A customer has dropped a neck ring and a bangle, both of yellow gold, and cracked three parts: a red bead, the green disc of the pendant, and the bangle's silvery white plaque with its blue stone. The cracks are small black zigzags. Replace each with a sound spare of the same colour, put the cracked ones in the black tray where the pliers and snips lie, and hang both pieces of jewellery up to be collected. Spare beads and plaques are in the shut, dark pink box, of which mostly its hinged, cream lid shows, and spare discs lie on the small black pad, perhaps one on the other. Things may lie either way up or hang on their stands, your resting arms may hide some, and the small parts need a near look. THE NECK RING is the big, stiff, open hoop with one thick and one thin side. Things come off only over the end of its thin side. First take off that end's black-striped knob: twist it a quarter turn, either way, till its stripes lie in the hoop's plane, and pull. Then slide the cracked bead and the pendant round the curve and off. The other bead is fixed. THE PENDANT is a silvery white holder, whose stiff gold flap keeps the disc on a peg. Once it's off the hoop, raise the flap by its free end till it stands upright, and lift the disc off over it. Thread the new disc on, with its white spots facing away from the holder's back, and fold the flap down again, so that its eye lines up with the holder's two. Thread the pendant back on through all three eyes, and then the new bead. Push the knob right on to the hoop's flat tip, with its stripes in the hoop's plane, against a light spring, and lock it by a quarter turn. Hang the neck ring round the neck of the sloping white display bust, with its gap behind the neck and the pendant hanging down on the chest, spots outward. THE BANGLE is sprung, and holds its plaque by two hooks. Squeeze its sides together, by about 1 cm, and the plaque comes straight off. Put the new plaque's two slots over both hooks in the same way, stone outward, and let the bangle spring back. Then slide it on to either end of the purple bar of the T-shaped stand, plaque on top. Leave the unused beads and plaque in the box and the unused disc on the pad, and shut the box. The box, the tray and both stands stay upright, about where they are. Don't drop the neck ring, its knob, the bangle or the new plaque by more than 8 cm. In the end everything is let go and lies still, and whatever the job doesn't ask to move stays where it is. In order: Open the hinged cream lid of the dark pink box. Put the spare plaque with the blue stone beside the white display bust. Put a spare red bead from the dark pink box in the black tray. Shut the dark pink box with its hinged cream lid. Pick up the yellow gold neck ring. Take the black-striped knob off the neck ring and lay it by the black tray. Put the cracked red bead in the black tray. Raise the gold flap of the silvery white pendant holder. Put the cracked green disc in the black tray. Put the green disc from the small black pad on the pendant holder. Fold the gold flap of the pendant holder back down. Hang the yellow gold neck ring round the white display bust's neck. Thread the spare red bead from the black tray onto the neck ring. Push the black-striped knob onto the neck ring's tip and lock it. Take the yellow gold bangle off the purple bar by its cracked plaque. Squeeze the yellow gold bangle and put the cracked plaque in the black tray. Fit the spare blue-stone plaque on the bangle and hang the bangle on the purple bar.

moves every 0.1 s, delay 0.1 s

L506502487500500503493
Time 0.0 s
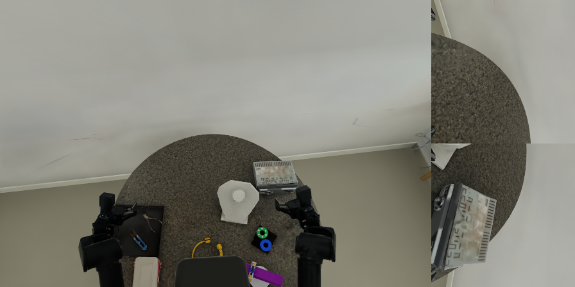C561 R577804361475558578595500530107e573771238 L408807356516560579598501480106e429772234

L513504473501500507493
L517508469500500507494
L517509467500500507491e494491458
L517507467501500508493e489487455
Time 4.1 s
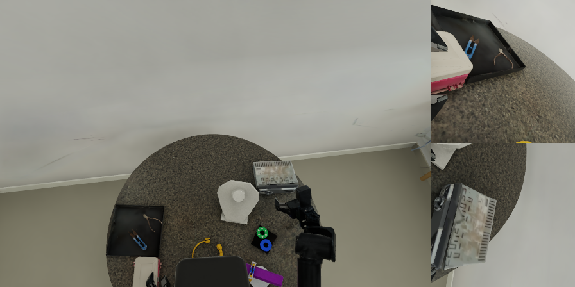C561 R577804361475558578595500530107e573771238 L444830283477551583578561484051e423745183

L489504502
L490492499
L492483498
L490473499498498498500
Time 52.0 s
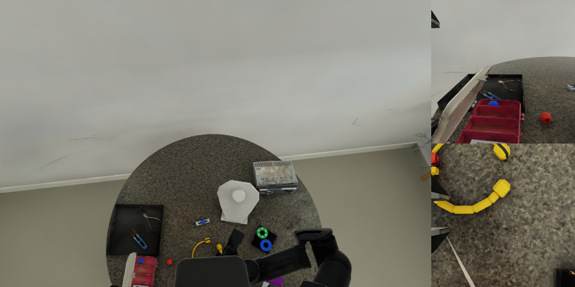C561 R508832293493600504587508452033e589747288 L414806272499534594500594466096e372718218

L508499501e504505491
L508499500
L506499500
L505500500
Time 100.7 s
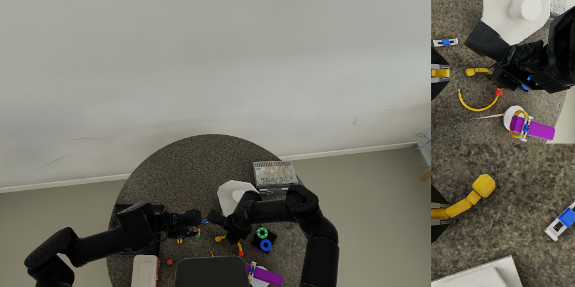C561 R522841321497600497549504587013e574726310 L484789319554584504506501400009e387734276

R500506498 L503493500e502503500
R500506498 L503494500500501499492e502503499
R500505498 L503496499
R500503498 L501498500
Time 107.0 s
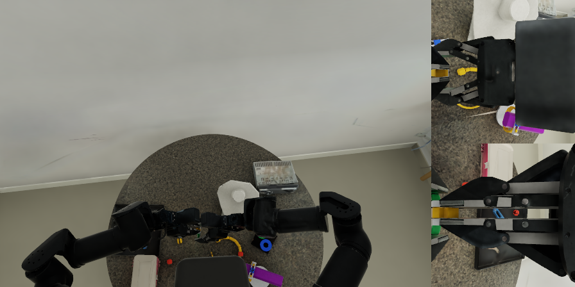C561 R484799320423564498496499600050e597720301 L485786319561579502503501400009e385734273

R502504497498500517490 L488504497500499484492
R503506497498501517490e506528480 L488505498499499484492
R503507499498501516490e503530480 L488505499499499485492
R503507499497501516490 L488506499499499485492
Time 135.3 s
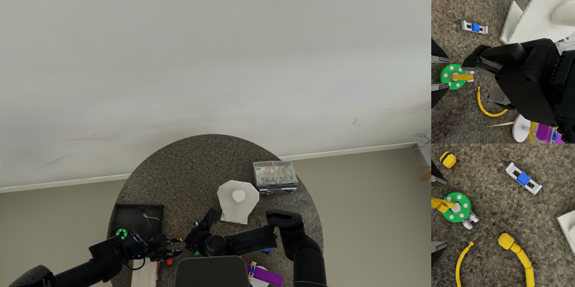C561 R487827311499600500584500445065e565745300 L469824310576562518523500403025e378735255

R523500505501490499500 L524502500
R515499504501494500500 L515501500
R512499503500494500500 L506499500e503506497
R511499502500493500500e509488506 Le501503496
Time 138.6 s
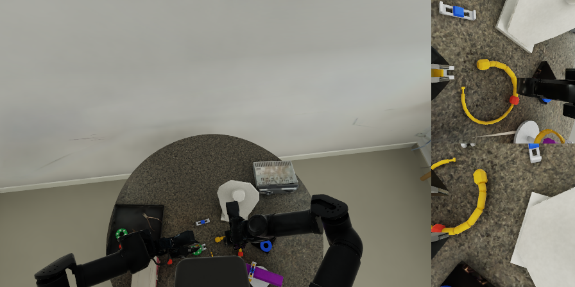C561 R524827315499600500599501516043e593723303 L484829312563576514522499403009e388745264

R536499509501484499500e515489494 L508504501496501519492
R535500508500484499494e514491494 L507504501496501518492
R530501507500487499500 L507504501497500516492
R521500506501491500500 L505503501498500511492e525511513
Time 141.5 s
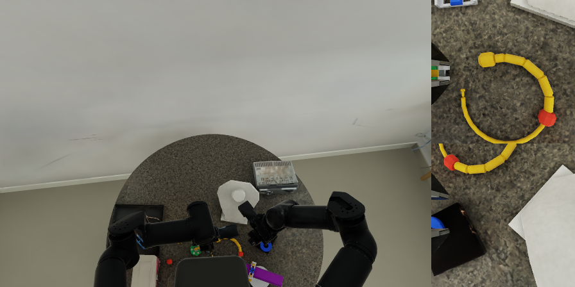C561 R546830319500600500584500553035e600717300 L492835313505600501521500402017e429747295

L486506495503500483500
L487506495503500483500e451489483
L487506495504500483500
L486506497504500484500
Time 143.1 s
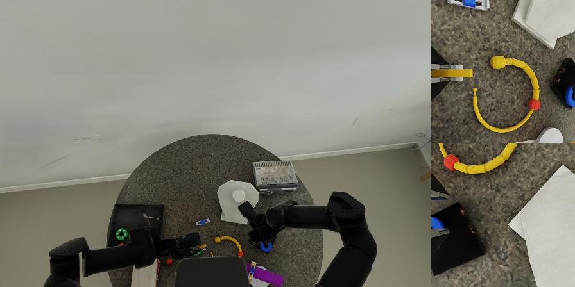C561 R546830319500600500584500553035e600717300 L484839311558581513522500402009e393742276

L501502500496500516492
L502502501496501519492
L502503501496501518492e529510520
L502503501496500518492e534512518
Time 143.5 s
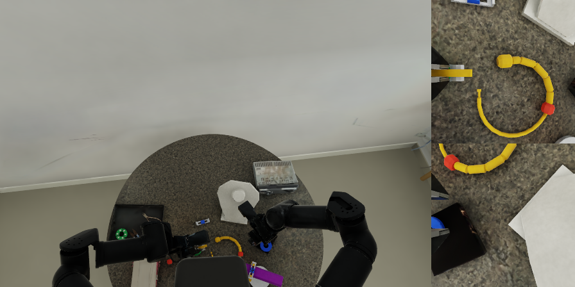C561 R546830319500600500584500553035e600717300 L483840311539592508522499402009e400743282

L503503501496500518492
L503503501496500519492
L502503501496500519492
L502503501496500517492
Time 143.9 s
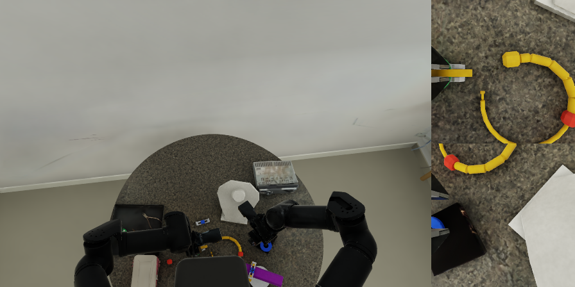C561 R546830319500600500584500553035e600717300 L484841311513599503522500402009e415747290

L502503501497500516492
L502502501498500510492
L502502501500500503492e510497505
L499502500
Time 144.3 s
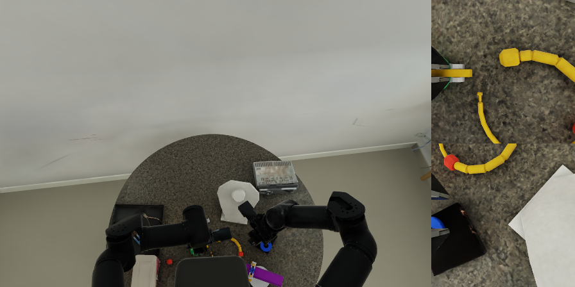C561 R546830319500600500584500553035e600717300 L485841312496600499522500403009e428749293

L498501500501501499492
L497494500502500492492
L497486500504500485492
R492501498499494501500 L491479500504500482492e442479492
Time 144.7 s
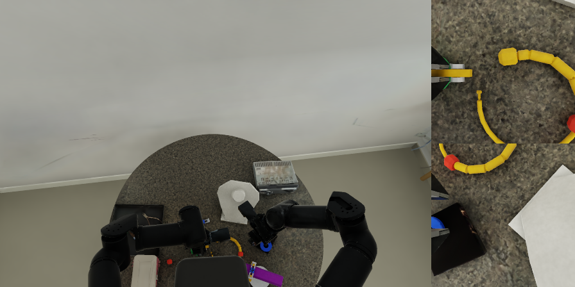C561 R546830319500600500584500553035e600717301 L485839311504600501522500402009e422746293

R484503497499488502500 L488476499505500481492e440475488
R478504497498485502500 L478474498505500483492
R478505496498484501500 L475475495504500485492
R484503498499488501500 L480482496503500490492
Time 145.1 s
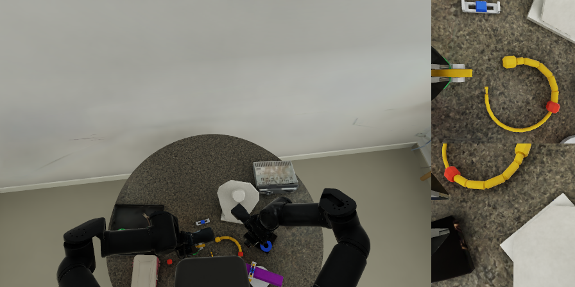C561 R540831317498600498574503567035e595717304 L480830311530595507522500402009e400738287

R485503497499489501500 L484486496502500492492
R486503498499489501500 L488486497502501491492
R484503497499490501500 L486488498502500492492
R490502499499493501500 L490492498502500495492
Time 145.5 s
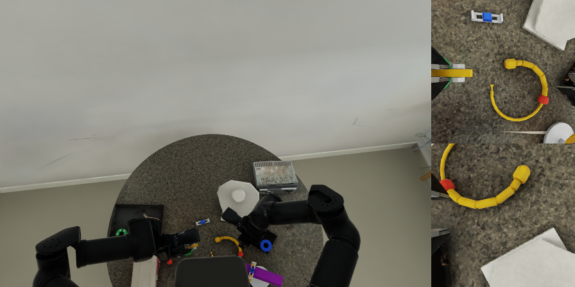C561 R534833316497600496562505578035e588718307 L474824309543590509522500402009e387731279

R492502498499493501500 L495497498
R493502499500494500500
R492502498499494500500
R493501498499495500500
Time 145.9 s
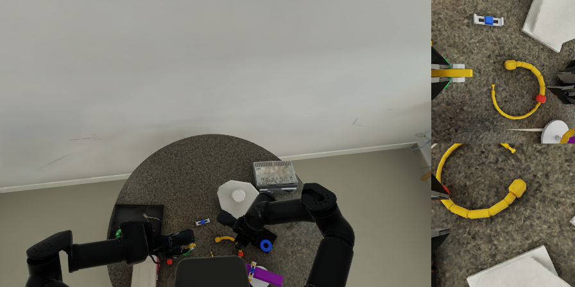C561 R531833316496600495555507583035e585718309 L472822309546588510522500402009e384729276

R493501499500495501500e496505500
R493501499500495501500e496505500
R492502497499496501500
R495501498
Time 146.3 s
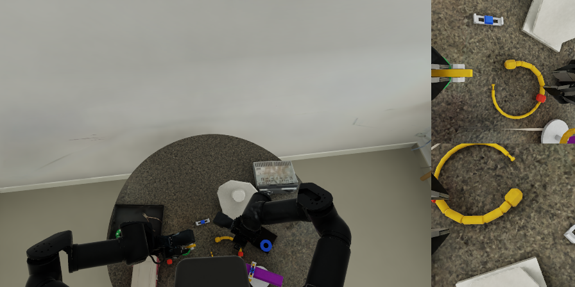C561 R528834316496600494549507587035e582719310 L472822309546588510522500402009e384729276

R498501499
hold
hold
hold
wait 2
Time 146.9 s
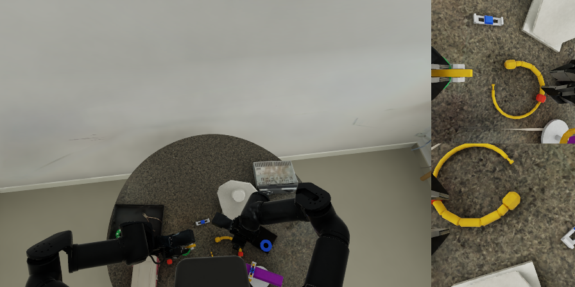C561 R527834315496600494547508588035e581720310 L472822309546588510522500402009e384729276

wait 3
R492505508502500498500
R485510515505500496500
R484512514505500497500
R488512509503500498500
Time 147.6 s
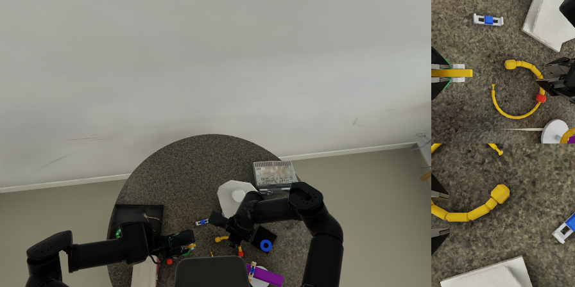C561 R524837319499600498548503588035e576722311 L472822309546588510522500402009e384729276

R494513506
R497514502
R500512499
R501508498
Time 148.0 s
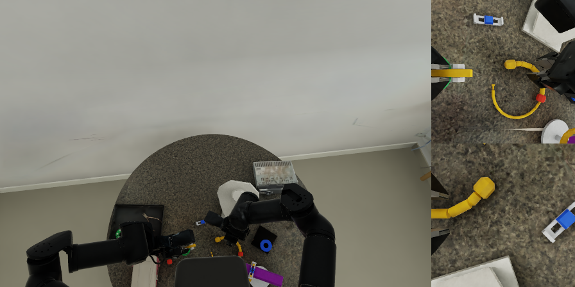C561 R522841321501600500548500588035e571725311 L472822309546588510522500402009e384729276

R500504499
hold
R501501500501500500465
R501500500501500500465
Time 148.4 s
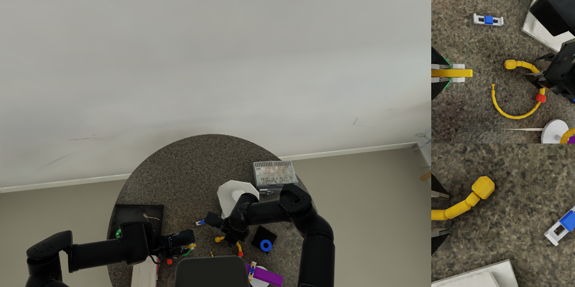C561 R522843321501600500548500588030e571726311 L472822309546588510522500402009e384729276

R501500499500500500476
R500500499500500500489
R500500500500500500488
R500500500500500500488
R500487500 L496497506501499502492
R500475500 L493495511502499504492
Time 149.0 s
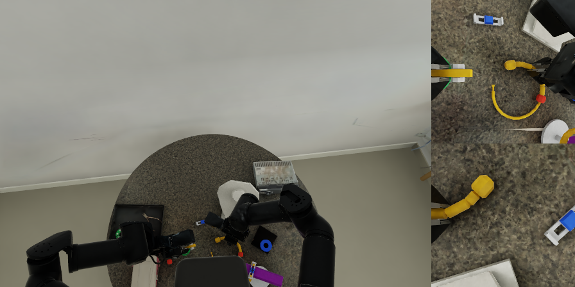C561 R522842321501600500548500588012e571725311 L472822309545589510522500402009e384729276

R498466505e514487501 L492492516503500505492
R495464507e514488501 L493491517503500505492
R484470510501500505490 L494491517503500505492
R476476515501500507490 L494491517503500504492
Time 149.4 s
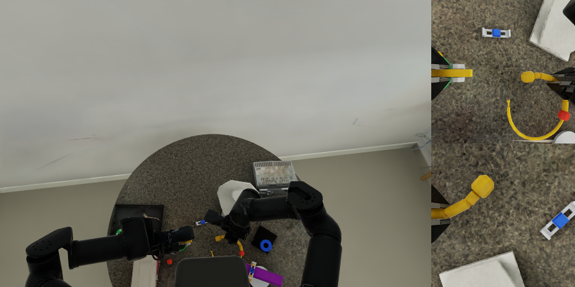C561 R521831321500600499548500588012e575721312 L468820314538591513522505403009e384728278

R471482519501500508490 L496492515502500503492
R467486521501499509490 L496493513502499503492
R470489520502499509490 L497494511502499503492
R479492514502500506490 L499495508
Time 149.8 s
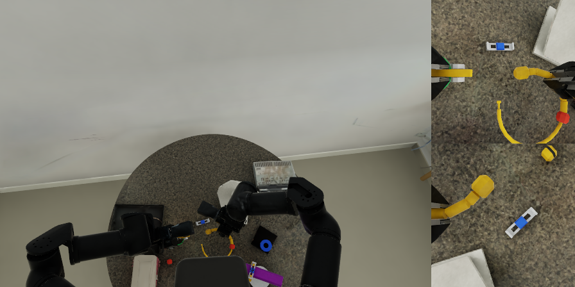C561 R510825327489599500546505588012e574719313 L466818319533593516523509403009e385726280

R483493511501500504490 L504496508501500501492
R483493511500500504490 L506498508501500502492
R484493512501500505490 L506498508
R489495509501500503490e499504499 L504498506
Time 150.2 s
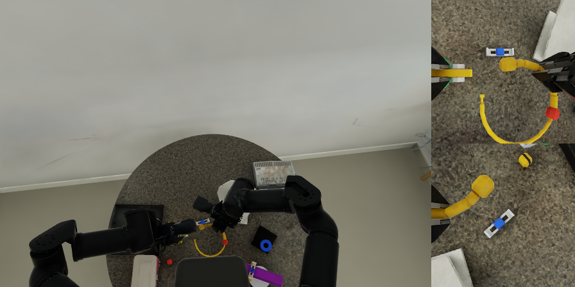C561 R504823331483599500546508589012e572718314 L466817321531593517522511403009e387727282

R495497504 L505498505
R497499501 L508499504
L509499504
L508500503
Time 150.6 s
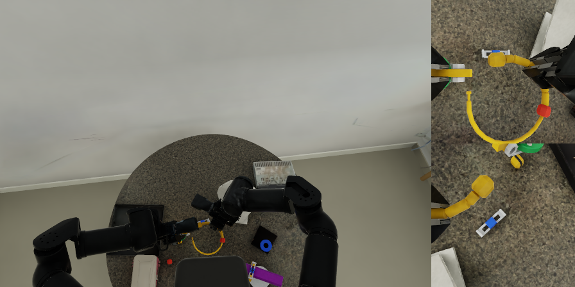C561 R502822332481598501545508589012e571719313 L469817322531593518522511403009e389728284

L508501503
L508500503
L507500502
L504500502
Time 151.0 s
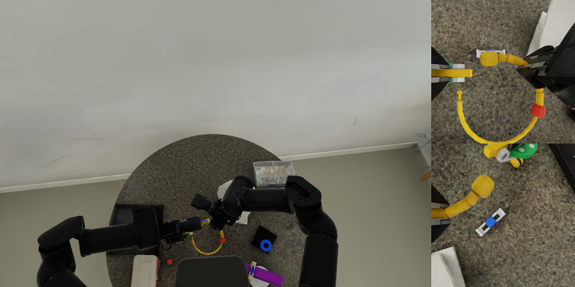C561 R502822332481598501546508589012e571719313 L471818323531593518522511403009e391729285

hold
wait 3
L501499498
L500500495499500501492
L499500493
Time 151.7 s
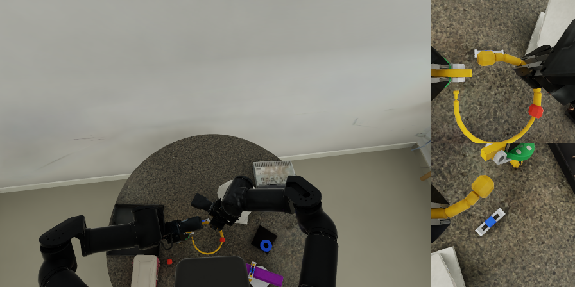C561 R502822332481598501546508589012e571719313 L472818323531594518522511403009e391729286

L501500494
L501500493
L500501494
L500501494
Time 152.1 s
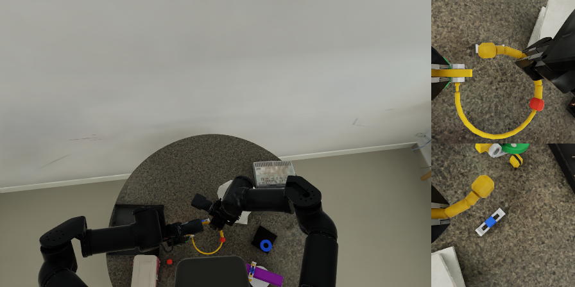C561 R502822332481598501546508589012e571719313 L472818320530594517522510403009e391730285

L501500493
L501500494
L501500494
L500501494
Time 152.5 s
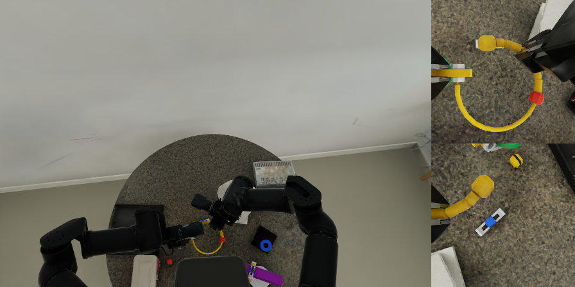C561 R502822332481598501546508589012e571719313 L473818318530594517522510403009e391730285

L500501494
L500501494
L501500493
L501500494
